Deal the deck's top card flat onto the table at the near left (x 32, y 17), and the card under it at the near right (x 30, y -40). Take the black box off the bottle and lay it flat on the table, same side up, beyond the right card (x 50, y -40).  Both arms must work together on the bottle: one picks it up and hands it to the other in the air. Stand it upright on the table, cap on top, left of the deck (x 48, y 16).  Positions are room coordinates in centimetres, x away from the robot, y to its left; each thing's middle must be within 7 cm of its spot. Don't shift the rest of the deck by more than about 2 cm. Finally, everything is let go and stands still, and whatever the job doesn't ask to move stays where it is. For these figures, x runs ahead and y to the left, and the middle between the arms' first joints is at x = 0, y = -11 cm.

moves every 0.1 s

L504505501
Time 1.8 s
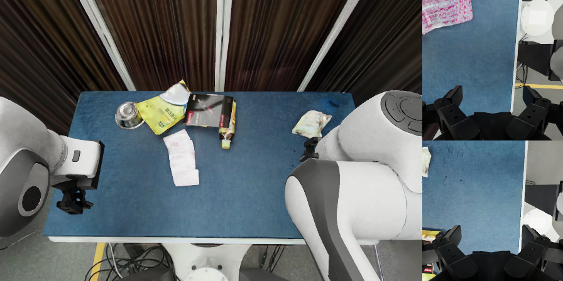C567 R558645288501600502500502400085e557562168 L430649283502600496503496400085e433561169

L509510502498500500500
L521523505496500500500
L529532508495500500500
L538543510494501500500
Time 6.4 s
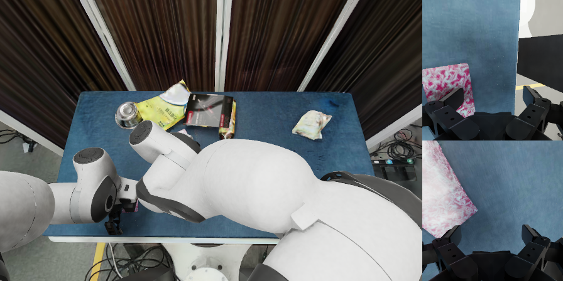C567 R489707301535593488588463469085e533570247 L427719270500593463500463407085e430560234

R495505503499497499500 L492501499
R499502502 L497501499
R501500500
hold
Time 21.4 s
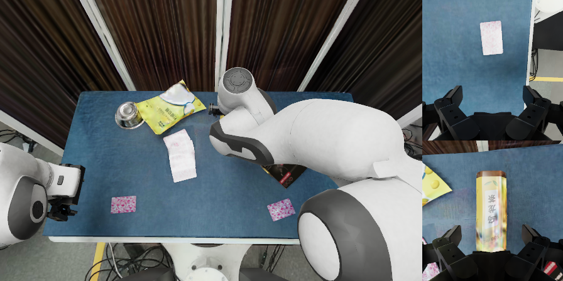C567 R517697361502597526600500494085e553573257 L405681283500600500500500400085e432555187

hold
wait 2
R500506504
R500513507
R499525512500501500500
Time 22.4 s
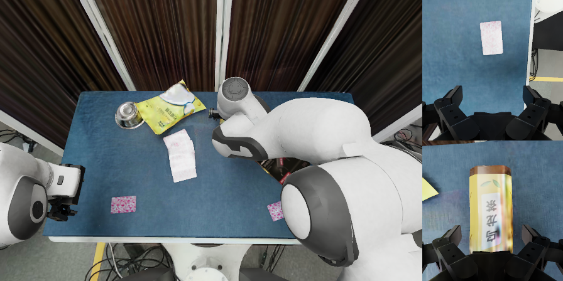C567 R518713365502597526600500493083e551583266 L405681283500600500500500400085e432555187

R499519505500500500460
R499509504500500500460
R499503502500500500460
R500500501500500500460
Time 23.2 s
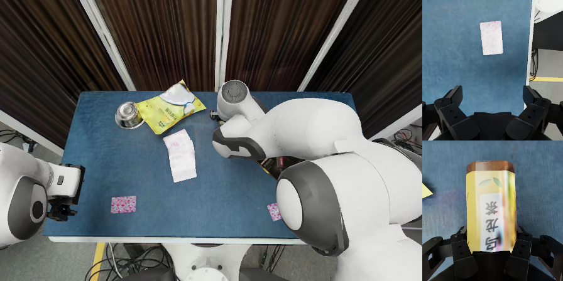C567 R517716366502597526600500493054e551584267 L405681283500600500500500400085e432555187

R498466495
R498452492
R493446487496503503490
R487451484493506507490
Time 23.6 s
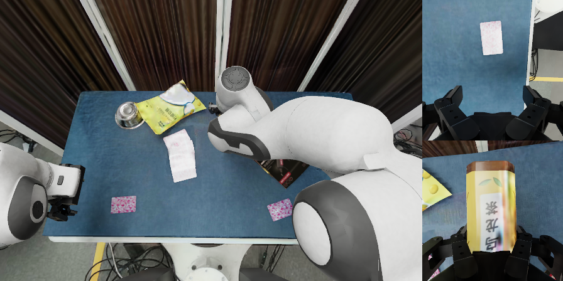C567 R515698362500597523599503489054e553575259 L405681283500600500500500400085e432555187

R478467480488511513490 L505496503500500500473
R474479477485515517490 L511492506500500500473
R470491474481516520490 L523481513500500500477
R468493477481517521490 L531474517500500500487
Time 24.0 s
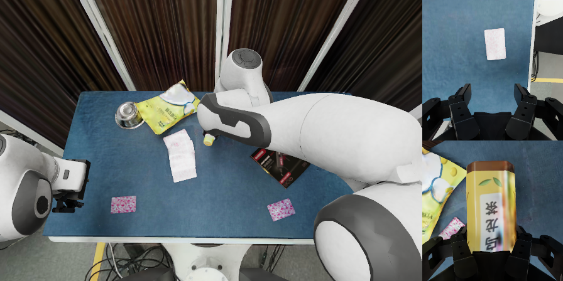C567 R504691352479598503591521464054e557572256 L411677287500600500499500400060e433555186

R467494477481518521490 L536470520
R466494477481518521490 L536471520
R466493476481518521490 L535471520
R466492477482519522490 L535470520
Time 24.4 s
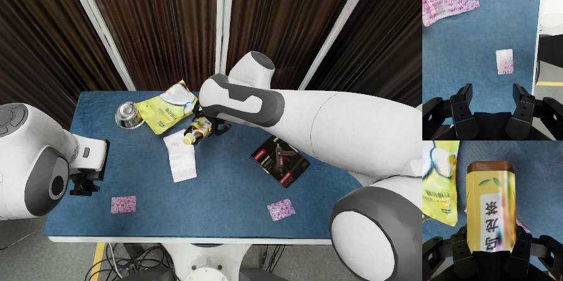C567 R491690343450586487569530434054e562574258 L426664295500600501499501400058e433556185

R468492476482519522490 L535470520
R467492475482519522490 L535472521
R467492477482519522490 L535473522
R466492478482519521490 L535473523
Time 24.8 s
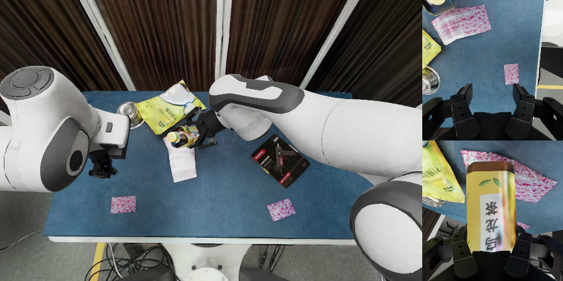C567 R478687333423562485538525411054e569576259 L441652304500600501499501400058e434555189

R467493477482519521490 L536477526
R467492478482519521490 L536481529
R470492481484518520490 L535489532
R474493483487516518490 L533493533
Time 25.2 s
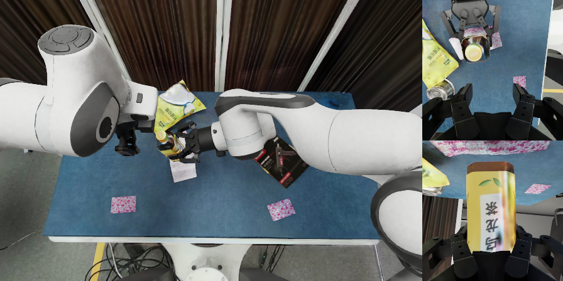C567 R465686323407535495508506401054e576582263 L456645315500600501499501400058e435554199

R482493490491511512490 L523496525
R488494494495507508490 L514497517
R495494501498503503490 L503498506
R497494501 L500499502
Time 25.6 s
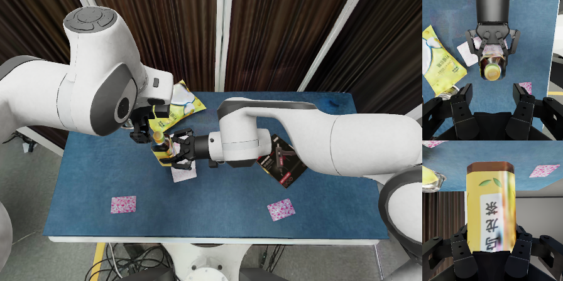C567 R462685321404527501499500400054e580585264 L462644321501600500499500400058e436554207

R499496500
R499496500
R499496500
R499496501
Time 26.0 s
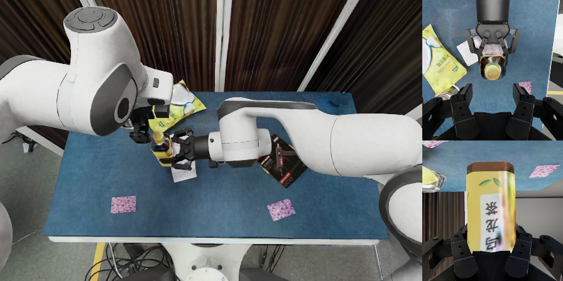C567 R461685321404527501499500400054e580585264 L461644321500600500499500400058e436554207

R499496501
R499498500
hold
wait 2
L505508500
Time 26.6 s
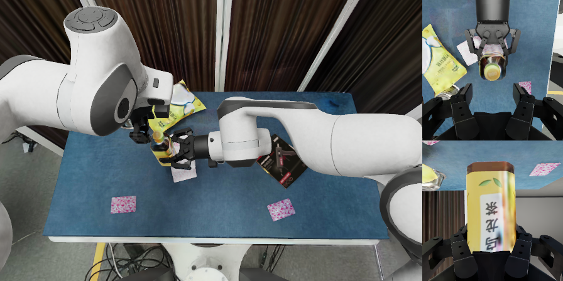C567 R461684321404526501499500400054e580585264 L461645321500600500499500400058e436554207

L509515501
L511526501
L509530501
L504526500500500500460
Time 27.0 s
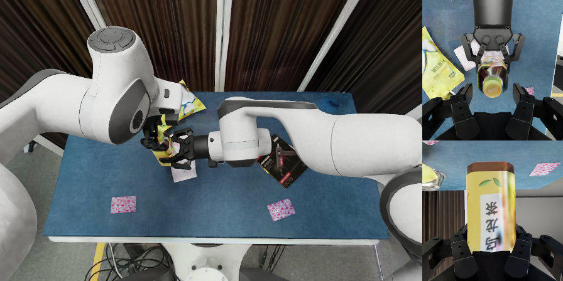C567 R461684321404526501499500400054e580585264 L465655321500600500499500400056e437554211

L502520500500500500460
L500508501500500500460
L500502501500500500460
L500499500500500500466
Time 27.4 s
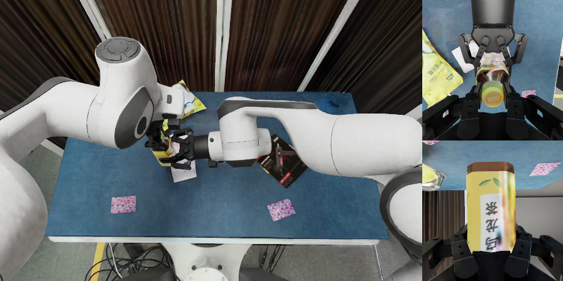C567 R461684321404526501499500400054e580585264 L465659321500600500499500400029e437554213

L500499500500500500471
L500499500500500500471
R500500500500500500531 L500499500500500500471
R501500500500500500531
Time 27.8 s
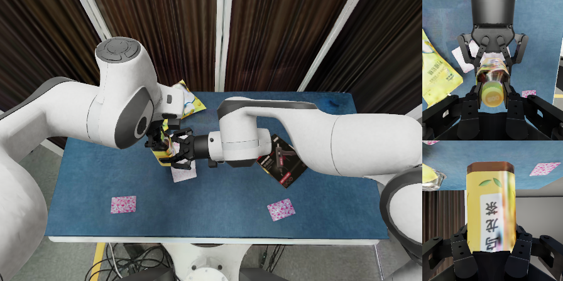C567 R461684321403526501499500400058e580585264 L465659321500600500499500400029e437554213

R501500500500500500531
R502503501500500500523
R509500499500500500513 L492498501
R516496499 L484499501
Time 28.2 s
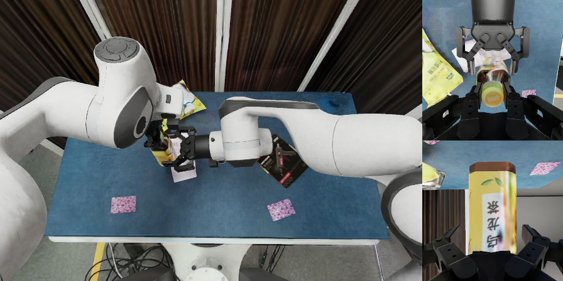C567 R463684321403526501499500400085e581584263 L464659322500600500499500400029e437554213

R534489498 L464502501
R545484497 L450504501
R550481496 L440504502
R547482495 L441504503
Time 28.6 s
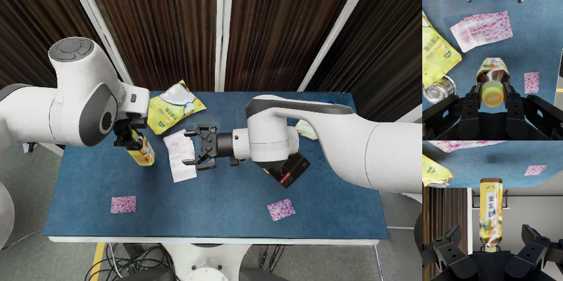C567 R481677321403525501499501400085e584576253 L443660323500600499500499400029e434554212

R534487496 L451510502
R524491496 L459517502
R509497498 L479527502
R502499498 L494531502
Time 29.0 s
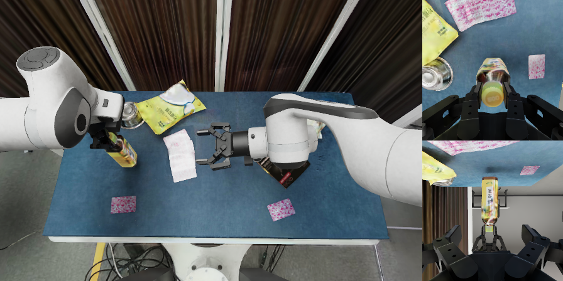C567 R489674320403525501499500400085e585571246 L429668323500600499500499400029e432554215

L503524501
L502514500
L499506500
L499507500
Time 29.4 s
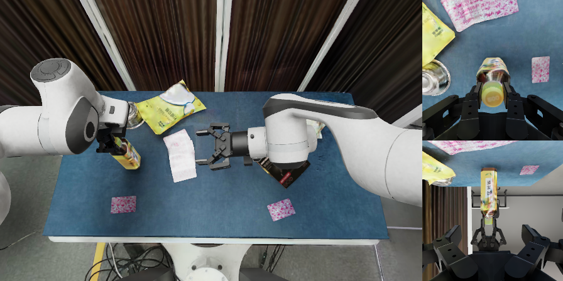C567 R488674320403525501499500400085e585571246 L429674323500600499499499400029e432555219

L499506500
L499502501
hold
hold
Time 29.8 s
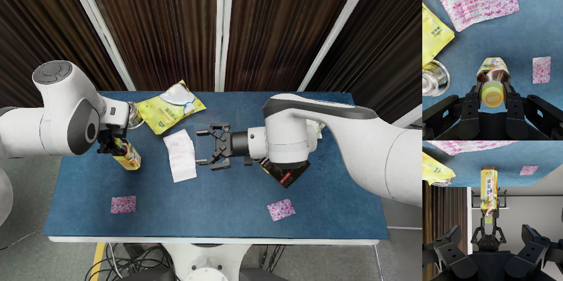C567 R489674320403526501499500400085e585571246 L429675323500600500499500400029e432555219

L499500500500500500529
L499500500500500500529
L500500500500500500529
L500501499500500500521
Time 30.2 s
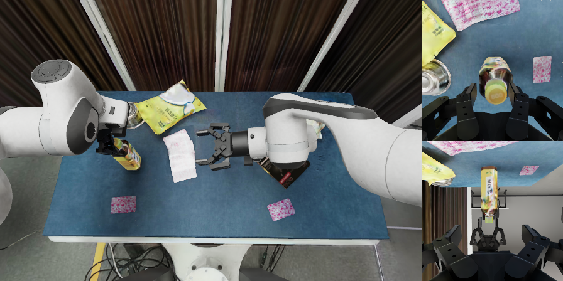C567 R489674320403526501499500400085e585571246 L429675324500600500499500400051e432555219

L501495498500500500511
L500487499
L501470497
L500458496
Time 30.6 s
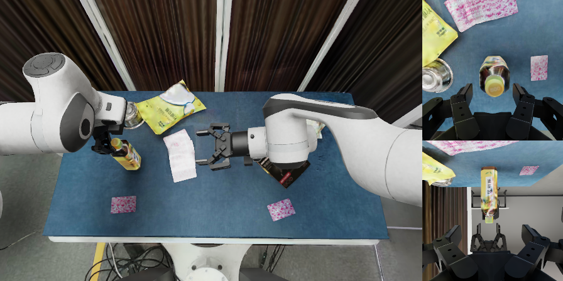C567 R489674320403526501499500400085e585571246 L429667323500600500499500400058e432554214

L501455485
L501459476
L501474477
L501484484
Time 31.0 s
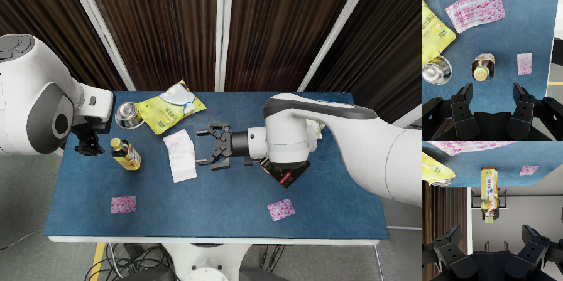C567 R489674320403526501499500400085e585571246 L429651315499600500499500400058e433554201

L501497495
L502501499
hold
hold
hold
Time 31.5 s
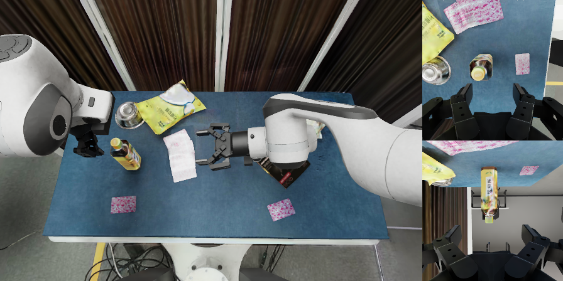C567 R489674320403526501499500400085e585571246 L429651314500600500499500400058e433554199

hold
hold
hold
hold
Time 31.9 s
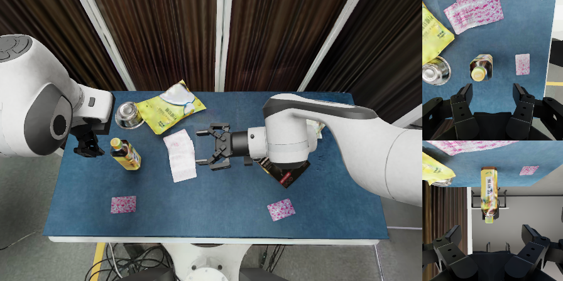C567 R489674320403526501499500400085e585571246 L429651315500600500499500400058e433554200

hold
hold
hold
hold
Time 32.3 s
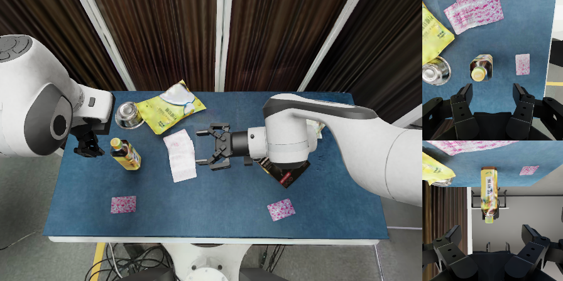C567 R489674320403526501499500400085e585571246 L429651315500600500499500400058e433554200

hold
hold
hold
hold
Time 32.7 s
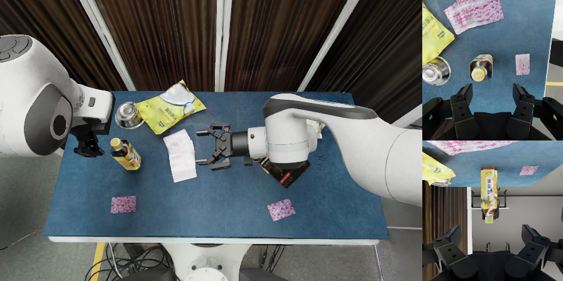C567 R489674320403526501499500400085e585571246 L429651315500600500499500400058e433554200

done
